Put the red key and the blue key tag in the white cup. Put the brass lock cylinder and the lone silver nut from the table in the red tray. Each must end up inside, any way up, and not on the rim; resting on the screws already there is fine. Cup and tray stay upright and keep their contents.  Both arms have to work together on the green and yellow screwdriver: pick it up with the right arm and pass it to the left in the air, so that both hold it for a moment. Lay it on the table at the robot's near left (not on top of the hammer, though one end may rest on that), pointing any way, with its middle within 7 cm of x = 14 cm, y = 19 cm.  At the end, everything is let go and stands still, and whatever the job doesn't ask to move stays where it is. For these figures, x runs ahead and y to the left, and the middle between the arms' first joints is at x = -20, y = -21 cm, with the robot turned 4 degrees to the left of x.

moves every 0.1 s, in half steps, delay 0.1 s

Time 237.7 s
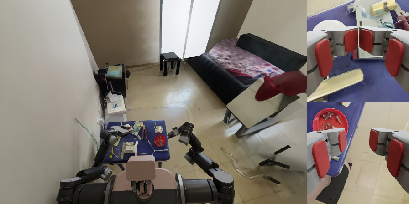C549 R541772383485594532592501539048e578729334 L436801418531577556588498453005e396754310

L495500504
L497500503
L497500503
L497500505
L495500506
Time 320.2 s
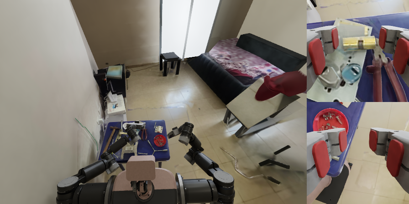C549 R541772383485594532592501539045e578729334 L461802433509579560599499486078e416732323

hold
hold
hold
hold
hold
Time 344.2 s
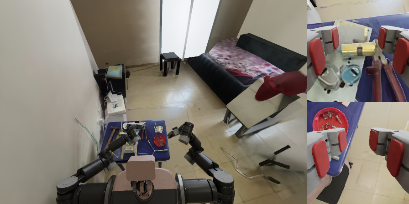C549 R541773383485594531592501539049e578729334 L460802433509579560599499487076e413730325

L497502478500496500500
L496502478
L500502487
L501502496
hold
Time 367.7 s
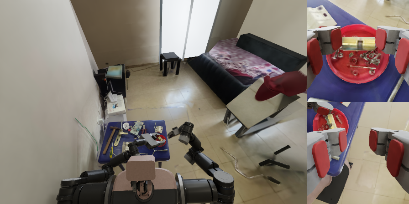C549 R541773383485594531592502539046e578729334 L517802390556570545564498424056e415751308

L500500500500500500524
L498498501500500500524
L498498501500500500507
hold
R500500500500500500505
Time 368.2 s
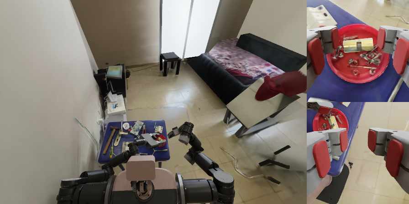C549 R541773383485594531592502539049e578729334 L516802390555570545565498424074e415751308

L500500500500500500505
hold
hold
hold
hold
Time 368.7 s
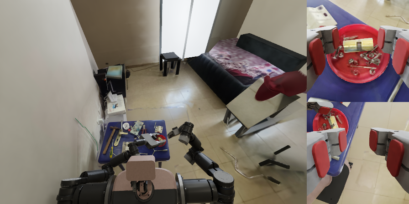C549 R541773383485594531592502539046e578729334 L516802390555570545565498424074e415751308

L500500500501500502507
R500500500502500499505
hold
L500500500500500500505
hold
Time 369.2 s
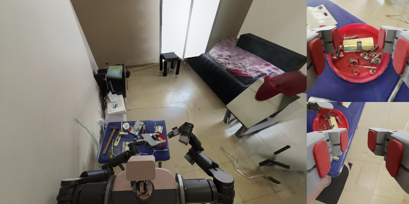C549 R541772383485594532592501539048e578729334 L516802390555570545565498424073e416751308

hold
hold
hold
L500500500500500500506
hold
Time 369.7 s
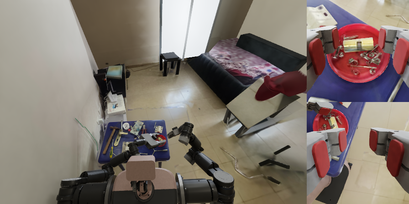C549 R541772383485594532592501539046e578729334 L516802390555570545565498424074e416751308

hold
R500498500500500500505
hold
hold
hold
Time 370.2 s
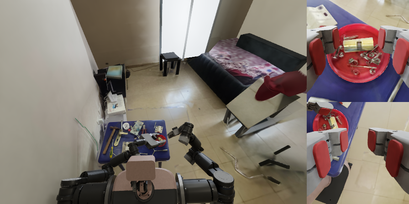C549 R541772383485594532592501539045e578729334 L516802390555570545565498424077e416751308

hold
L500500500502500499506
hold
R500500500500500500505
hold
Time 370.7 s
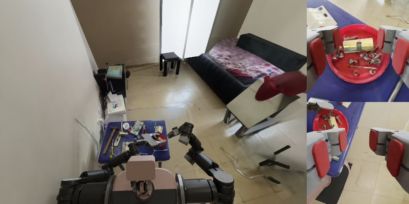C549 R541772383485594532592501539047e578729334 L516802390555570546564499424078e416752308

hold
R500500500500500500505
hold
hold
L500500500500500500506
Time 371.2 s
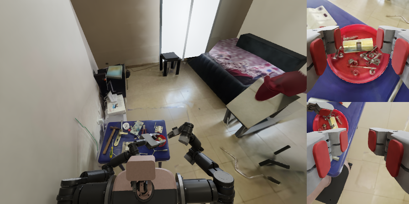C549 R541772383485594532592501539044e578729334 L517802390555570546564499423075e416752308

hold
hold
L501500502500500500506
R500500500498500501505
hold
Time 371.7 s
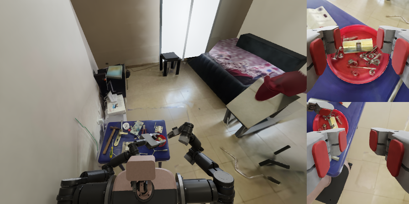C549 R541772383485594532592501539048e578729334 L517801390555570546564499423076e416752308

hold
hold
L500500500500500500506
hold
hold
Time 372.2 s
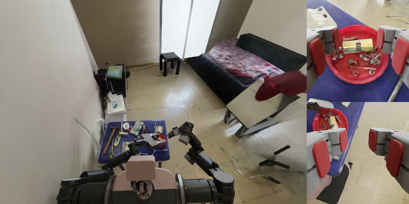C549 R541772383485594531592501539043e578729334 L517801390555570546564499423075e416752308

R500500500500500500505
hold
hold
hold
hold
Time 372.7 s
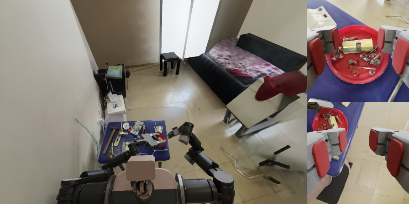C549 R541772383485594531592501539048e578729334 L517801390555570546564499423074e416752308

L500500500500500500506
hold
hold
L500500500500500500505
hold
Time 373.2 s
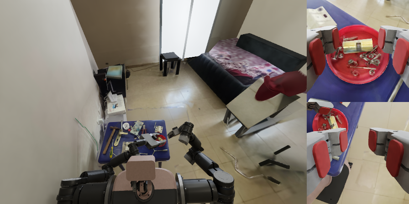C549 R541772383485594531592501539043e578729334 L517801390555570546564499423072e416752308

R500500500500500500505
hold
hold
R500500500500500500505 L500498500500500500506
hold
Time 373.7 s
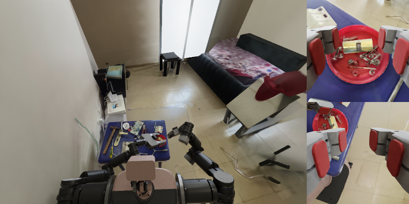C549 R541772383485594531592501539048e578729334 L517801390555570546564499423075e416752308

hold
L500502500500500500506
hold
hold
L500500500500500500505
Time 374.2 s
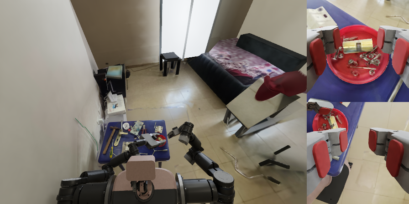C549 R541772383485594531592501539043e578729334 L517801390555570546564499423078e416752308

R500500500500500500505
hold
hold
R500500500500500500505
L500500500500500500506
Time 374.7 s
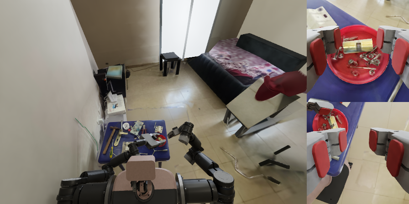C549 R541772383485594531592501539048e578729334 L517801390555570546564499423079e416752308

hold
hold
hold
hold
hold
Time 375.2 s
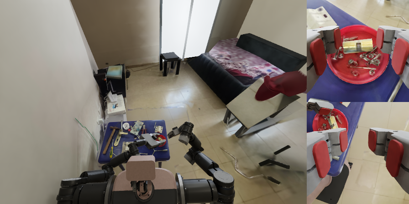C549 R541772383485594531592501539044e578729334 L517801390555570546564499423078e416752308

hold
hold
L500500500500500500507
R500500500500500500505
hold
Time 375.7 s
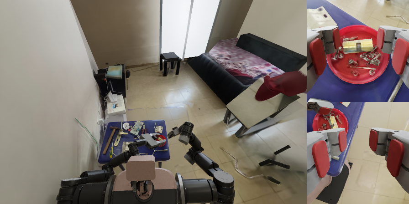C549 R541772383485594531592501539048e578729334 L517801390555570546564499423074e416752308

L500500500500500500505
hold
hold
hold
hold
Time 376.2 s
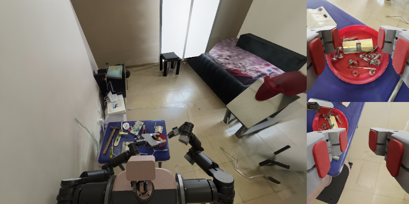C549 R541772383485594531592501539043e578729334 L517801390555570546564499423072e416752308

R500500500500500500505 L498500501500500500506
hold
hold
R500500500500500500505 L500500500500500500505
L495484504500494500475
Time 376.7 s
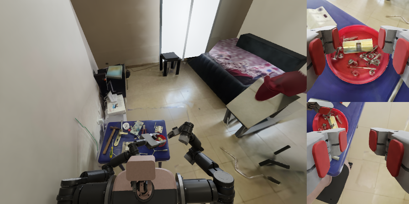C549 R541772383485594531592501539048e578729334 L517801390555570546564499423073e416752307

L490468509502488499480
L466448525506474498520
L441438534508460498500
L415462536507458496509
L396492538507458496500
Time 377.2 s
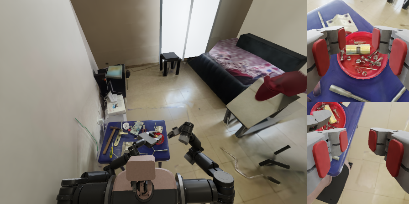C549 R541772383485594531592501539043e578729334 L505789397542566562582500443054e419753304

R500500500500500500505 L384508539508456498500
L384514537506458500507
L384514537506460498500e500520465
R500500500500500500505 L384512539508458498500e503518468
L386518537506458498507
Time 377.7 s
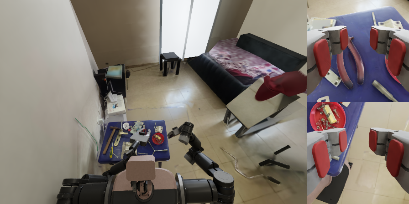C549 R541772383485594531592501539048e578729334 L472793408514561578598502481055e417759297

L392514537506462498500
L422508526504472499500
L450506515502482499507
L480502508502492499500
L495500504
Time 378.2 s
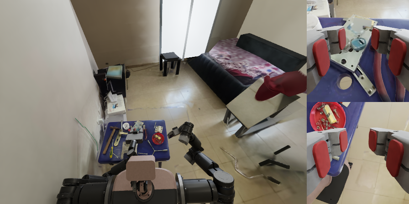C549 R541772383485594531592501539043e578729334 L454795414496558581600501504046e417760295

R500500500500500500505 L498500501500500500507
hold
hold
R500500500500500500505 L500500500500500500507
hold
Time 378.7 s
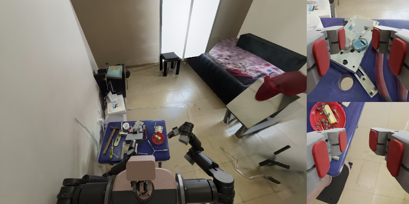C549 R541772383485594531592501539048e578729334 L454795414496558581600501504053e417760295

hold
L500500500500500500507
hold
hold
L500500500500500500507
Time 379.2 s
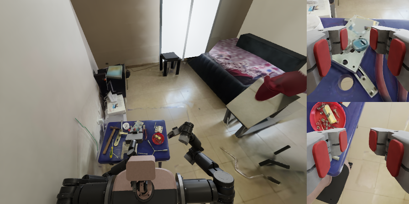C549 R541772383485594531592501539043e578729334 L454795414496558581600501504055e417760295

R500500500500500500505
hold
L500500500500500500506
hold
hold
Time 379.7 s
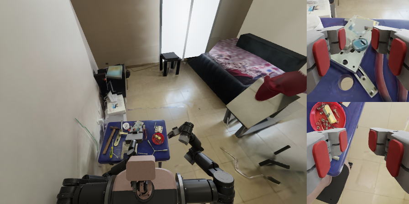C549 R541772383485594531592501539048e578729334 L454795414496558581600501504047e417760295

L500500500500500500506
hold
R500500500500500500506
L500500500500500500506
hold
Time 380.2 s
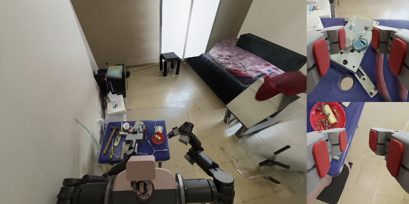C549 R541772383485594531592501539043e578729334 L454795414496558581600501504054e417760295

hold
L500500500500500500506
hold
hold
L500500500500500500507
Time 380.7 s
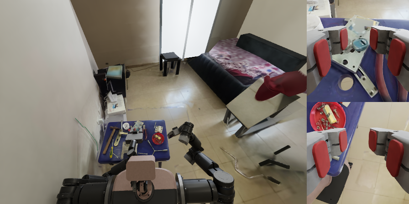C549 R541772383485594531592501539049e578729334 L454795414496558581600501504055e417760295

hold
hold
L500500500500500500506
hold
hold
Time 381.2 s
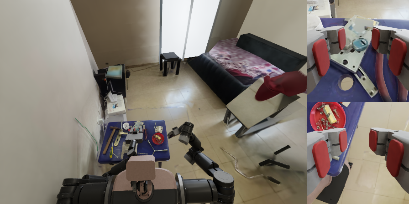C549 R541772383485594531592501539043e578729334 L454795414496558581600501504047e417760295

R500500500500500500505 L500500500500500500505
hold
hold
hold
hold
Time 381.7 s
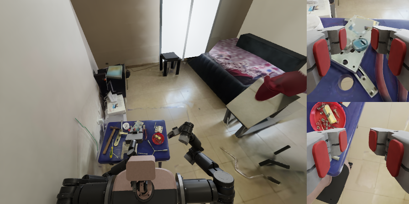C549 R541772383485594531592501539048e578729334 L454795414496558581600501504055e417760295

hold
hold
L500500500500500500506
hold
hold
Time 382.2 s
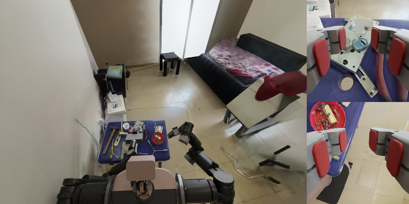C549 R541772383485594531592501539043e578729334 L454795414496558581600501504048e417760295

L500500500500500500506
hold
hold
L500500500500500500507
R500500500502500499505
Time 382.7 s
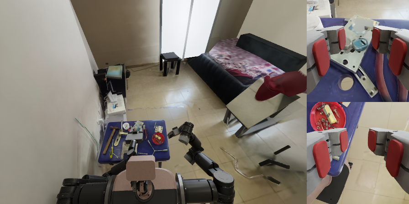C549 R541772383485594531592501539046e578729334 L454795414496558581600501504054e417760295

hold
L500500500500500500508
R500500500500500500505
hold
L500500500500500500508
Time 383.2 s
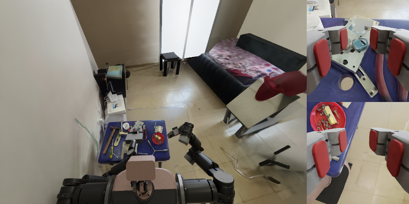C549 R541772383485594532592501539045e578729334 L454795414496558581600501504051e417760295

hold
hold
L500500500500500500507
hold
R500500500500500500505
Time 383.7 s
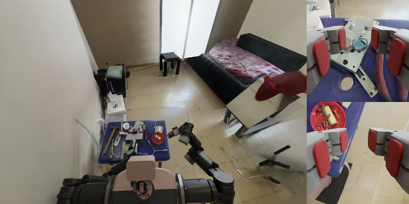C549 R541772383485594532592501539046e578729334 L454795414496558581600501504049e417760295

L500500500500500500508
hold
R500500500500500500506
L500500500500500500508
L507514502500500500467
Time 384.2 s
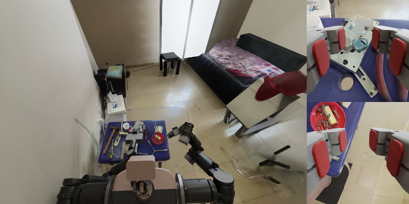C549 R541772383485594532592501539046e578729334 L454795414496558581600501504054e417760295

L513526502499500498469
L511530501499500498507
L507532502
L502526501
L500516500500500500506
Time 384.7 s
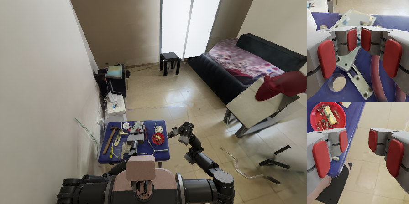C549 R541772383485594532592501539049e578729334 L457801415498558581600499504022e417760295

L500508500
hold
R500500500500500500505
hold
hold
